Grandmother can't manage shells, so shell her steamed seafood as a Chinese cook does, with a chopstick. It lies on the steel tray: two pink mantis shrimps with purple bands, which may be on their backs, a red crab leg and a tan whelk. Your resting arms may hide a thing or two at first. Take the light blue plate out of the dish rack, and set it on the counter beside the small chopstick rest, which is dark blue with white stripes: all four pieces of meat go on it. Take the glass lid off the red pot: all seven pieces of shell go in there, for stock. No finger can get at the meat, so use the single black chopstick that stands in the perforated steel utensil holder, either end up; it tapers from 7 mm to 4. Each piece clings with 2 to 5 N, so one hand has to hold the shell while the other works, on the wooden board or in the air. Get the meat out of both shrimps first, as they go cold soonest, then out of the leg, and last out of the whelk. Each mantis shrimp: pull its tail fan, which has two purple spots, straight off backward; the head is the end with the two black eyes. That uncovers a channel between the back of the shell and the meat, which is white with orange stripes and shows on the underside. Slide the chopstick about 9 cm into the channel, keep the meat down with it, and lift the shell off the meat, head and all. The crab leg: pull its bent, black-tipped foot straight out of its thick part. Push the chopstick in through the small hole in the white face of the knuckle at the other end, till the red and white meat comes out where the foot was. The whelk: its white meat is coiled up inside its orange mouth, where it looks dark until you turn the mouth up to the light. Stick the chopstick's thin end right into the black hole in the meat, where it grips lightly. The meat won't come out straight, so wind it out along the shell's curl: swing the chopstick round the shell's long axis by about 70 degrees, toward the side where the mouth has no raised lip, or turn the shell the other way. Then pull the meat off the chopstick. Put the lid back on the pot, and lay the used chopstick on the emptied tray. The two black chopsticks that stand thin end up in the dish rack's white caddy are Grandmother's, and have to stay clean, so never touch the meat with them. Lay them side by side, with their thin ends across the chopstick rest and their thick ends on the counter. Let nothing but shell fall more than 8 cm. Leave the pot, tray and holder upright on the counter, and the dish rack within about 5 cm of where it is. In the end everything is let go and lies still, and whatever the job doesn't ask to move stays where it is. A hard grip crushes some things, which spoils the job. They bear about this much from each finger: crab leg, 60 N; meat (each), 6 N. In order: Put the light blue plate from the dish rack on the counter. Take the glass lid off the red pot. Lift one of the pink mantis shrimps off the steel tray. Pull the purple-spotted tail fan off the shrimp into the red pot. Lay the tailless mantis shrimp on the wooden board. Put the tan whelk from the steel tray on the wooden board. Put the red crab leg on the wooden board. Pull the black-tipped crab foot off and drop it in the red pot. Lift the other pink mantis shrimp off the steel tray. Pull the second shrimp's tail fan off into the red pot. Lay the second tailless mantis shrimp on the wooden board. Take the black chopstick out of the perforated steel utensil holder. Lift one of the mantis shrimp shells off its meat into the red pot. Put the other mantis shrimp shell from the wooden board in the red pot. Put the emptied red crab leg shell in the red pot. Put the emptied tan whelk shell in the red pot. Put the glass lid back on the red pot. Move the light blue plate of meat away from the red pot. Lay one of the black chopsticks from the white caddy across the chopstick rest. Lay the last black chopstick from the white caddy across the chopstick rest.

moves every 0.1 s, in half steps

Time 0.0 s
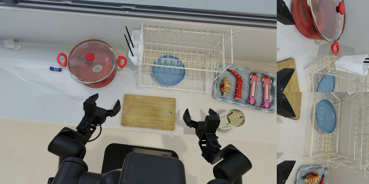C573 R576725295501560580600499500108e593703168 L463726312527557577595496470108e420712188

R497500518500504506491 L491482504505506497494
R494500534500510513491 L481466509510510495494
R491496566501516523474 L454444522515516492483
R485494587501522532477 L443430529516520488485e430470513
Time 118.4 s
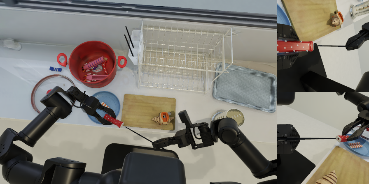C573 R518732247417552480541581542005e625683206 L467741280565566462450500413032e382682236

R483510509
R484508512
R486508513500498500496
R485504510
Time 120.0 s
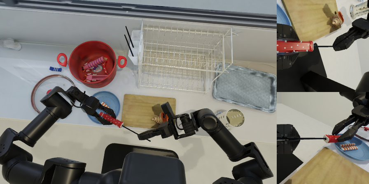C573 R500737258417552479540581542005e611696221 L467741280565567463450500413032e382682236

R470504518
R468504518
R468504518
R470504518e482504526
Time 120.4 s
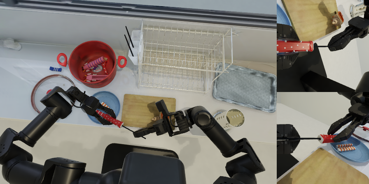C573 R494738261417552479540581542005e607699225 L467741280565567462450500413032e382682236

R472504517e484502525
R475504515
R498498501
R524494488
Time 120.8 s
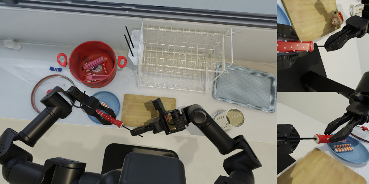C573 R492738262417552479540581543005e606698227 L467741280565566463450500413032e382682236

R552490472
R565488463
R573486459
R573488459
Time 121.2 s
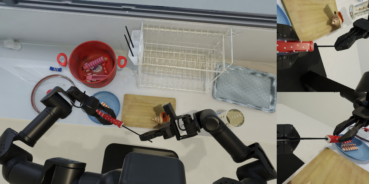C573 R505735255417551479539581543005e616692218 L467741279565566462450500413032e382682236

R573488459
R572490461
R560492467
R547494474
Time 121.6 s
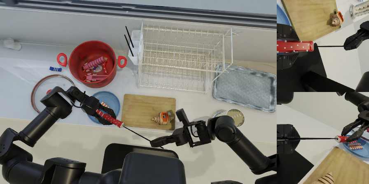C573 R517732248417551479539582543005e626682209 L467741279565566463450500413032e382682236

R532496482 L500488500
R527500487 L500478500
R522498488 L499464502
R524498488 L499456502
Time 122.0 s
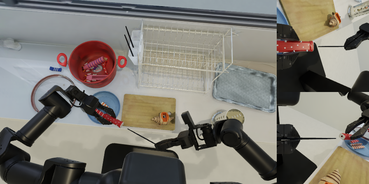C573 R523732245417551479539582542005e630676205 L467736280565566462450500413032e381679236

R515500492 L499460502
R507504498 L500468500
L499484498
L498494499
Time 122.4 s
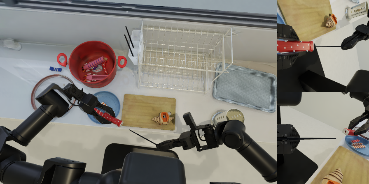C573 R524732244417551479540581542005e631674204 L467731280565567463450500413032e379676237

hold
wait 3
R491484502 L496488515500492500490
R482470503 L491480531498486501490
R477462506 L481466557497474503490
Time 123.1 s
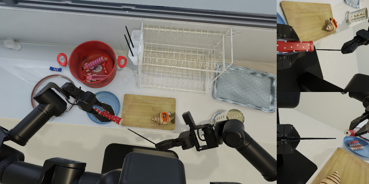C573 R522728245417551480540581542005e631674205 L466728284567566466457498410032e378673237

R478462504 L476454576496466505490
R487476502 L465444598498458508490
R496492501 L464438608498454508490
L457442617499452510490
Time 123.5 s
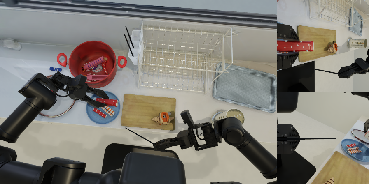C573 R520724246417551480540581543005e630675207 L459717303571569486486494401032e376666238

L458448621501452511490
L455460624501454511490
L457468625503454511490
L457480625502456513490
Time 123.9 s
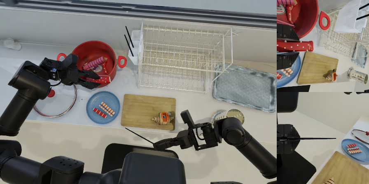C573 R520724245417551480540581543005e630675207 L450711328565575509520495402032e379668245

L455486626504458516490
L458506621504460516490
L459522617504460516490
L475556578501474511490
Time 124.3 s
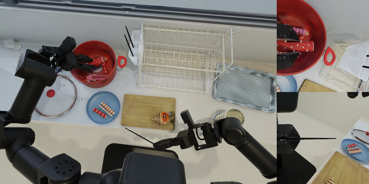C573 R520724245417552479540581543005e630675207 L441713352551581528547501412032e386673255

L488580542501486504490
L494580513499494502490
L498564499
L498530499498500499520
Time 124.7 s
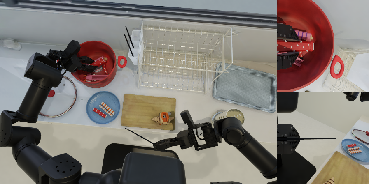C573 R520724245417552479540581543005e630675207 L440726355548582530550502414032e389677256

L498510499498500499520
L500502500500500500518
L502502501500500500508
L498484499
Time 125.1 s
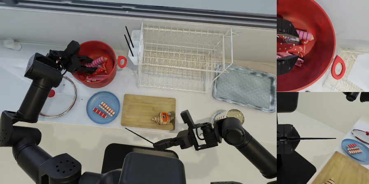C573 R520724245417552479540581543005e630675207 L440727355549582530551501414050e389677256

L497464497
L496432491502502501500
L501408484
L534426454502512492511
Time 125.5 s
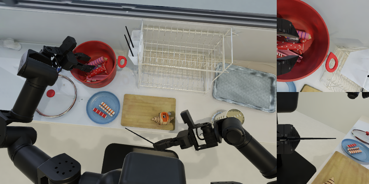C573 R520724245417552479540581543005e630675207 L440713351550581529549501413051e386673255

L570456425502520486511
L585500408500524487518
L590516407501524488513
L594524407500522485517e499540462
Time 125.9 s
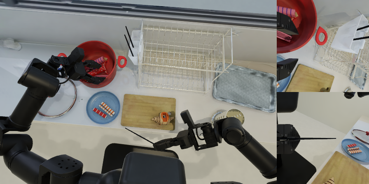C573 R520724245417552479540581543005e630675207 L458712334562575521534497406068e384675248

L594526407498520487511e506544466
L597528410496520486514
L599530412496520486509
L601532413495516488506
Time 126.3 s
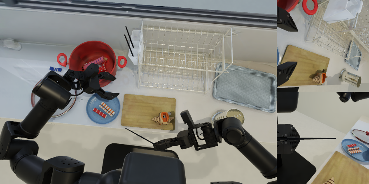C573 R520724245417552479540581543005e630675207 L477717317571569510521493402083e386684244

L603534413493514490500
L604536414488514490500
L606538416488514490500
L605536418488514490500
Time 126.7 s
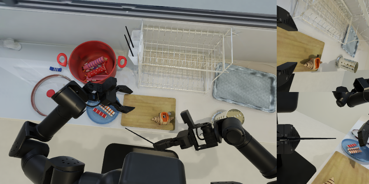C573 R520724245417552479540581543005e630675207 L498724301576564499511485402084e393693243

L605536418488512490500
L594532428490510493500
L584530433492510493500
L562522452495508494500
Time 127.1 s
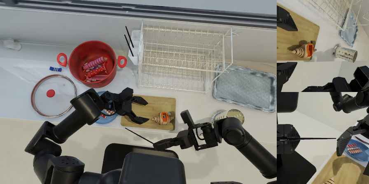C573 R520724245417552479540581543005e630675207 L516730287579560490504479402084e402702243

L546516463495506496500
L522510483
L508504494
hold
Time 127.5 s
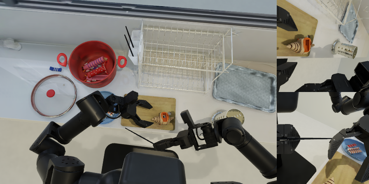C573 R520724245417552479540581543005e630675207 L520731284580559487502477403084e405704243

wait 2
L511510499
L522518496
L542532491
L555540491
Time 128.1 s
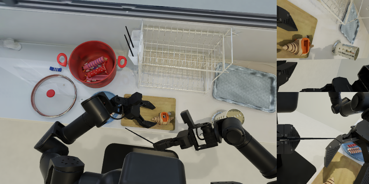C573 R520724245417552479540581543005e630675207 L526736283580559488502477403084e409707243

L558542488498500499500
L555540489
L542532491
L531524493
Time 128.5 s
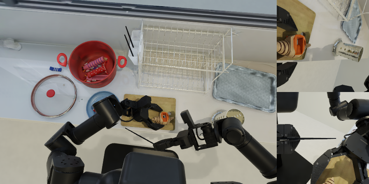C573 R520724245417552479540581543005e630675207 L536743282580559488502477403084e416710244

L518512497500498500460
L507504498500500500460
L501502498500500500460
L498500499500500500460
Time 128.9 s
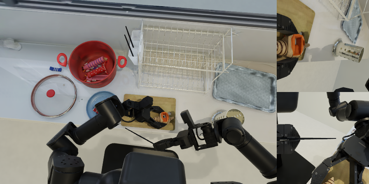C573 R520724245417552479540581543005e630675207 L537744282580559488503477403062e417711244

L500500500500500500460
L500502500500500500460
L500490500
L500480500
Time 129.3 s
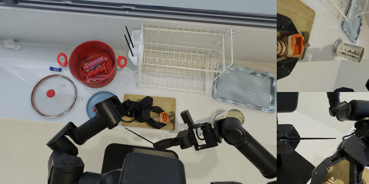C573 R520724245417552479540581543005e630675207 L537744281580559488503476403062e418711244

L500462500
L501450502
L503454505
L503462505
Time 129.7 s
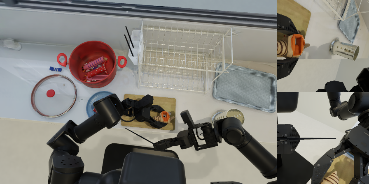C573 R520724245417552479540581543005e630675207 L537736281580559488503476403062e418710246

L503478503
L503488503
L502496501
L502496501
L502496501
L502496501
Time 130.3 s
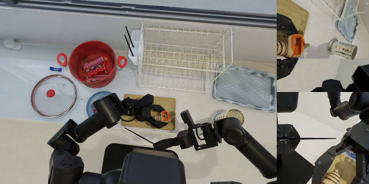C573 R520724245417552479540581543005e630675207 L537735281580559488503477403062e418710246

hold
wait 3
L488500507508498500490
L475500514518498503490
L454502522531496507490
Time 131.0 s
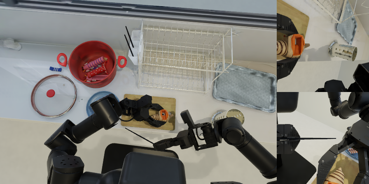C573 R520724245417552479540581543005e630675207 L534734284579561495505486401062e414709245

L442502527541494510490
L429502527549494512490
L422502531555494512490
R508502502495504494496 L425500530555494512490
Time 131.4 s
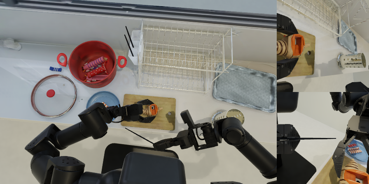C573 R520724245417552480540581542005e630674207 L519733293574563524511525404062e399700240

R517504505493508490496 L427502529554494514490
R532508511489512482496 L433498528554494516490
R541510516484516477496 L438498528554494516490
R548506529484524470496 L446494528554494516490
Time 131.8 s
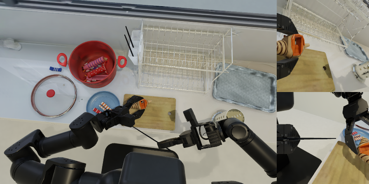C573 R526726248423561482555578529005e632670208 L505731303565554554512563424062e386690234

R547500539487530465496 L448496527551492517490
R516478551509526469496 L457492527551494517490
R481456557530520475496 L461490528551494519490
R453442553544514484496 L460492530551492519490
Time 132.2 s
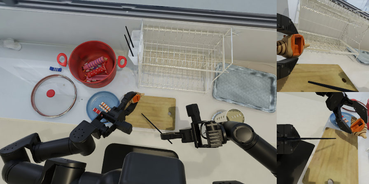C573 R528721259436577503575562524005e633666210 L496726311555534576506590456062e383686232

R444438550550508487496 L461492532551490519490
R440456549540504493496 L464498529547492518490
R439472553530502496496 L469500526541492516490
R454494543515500498496 L478524517526494512490
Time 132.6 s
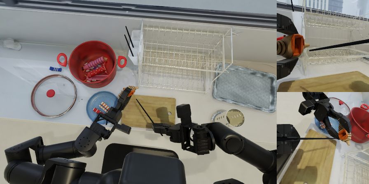C573 R518714269442577525580549535005e628675216 L490723318547512587497599488062e384688230

R466502532506498502496 L490546505511498505490
R487506521e480528513 L496534501
R496502507e491516502 L496516499
L501504498
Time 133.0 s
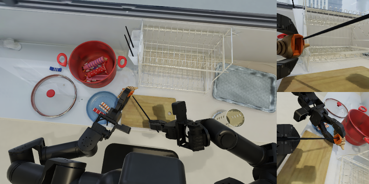C573 R515715273441577526579549536005e624681220 L489728318547510588496600491062e386690229

L501504498
L501504498
L501504498
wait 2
R499508504503500503496
R496514507507500504496
R494518507507500504496
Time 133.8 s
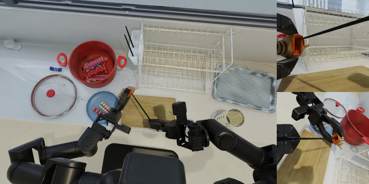C573 R514717274440575528578549538005e624681218 L489728318547510588496599491062e386690229

R492516506507498506496
R492512506
R493510508
R491506510
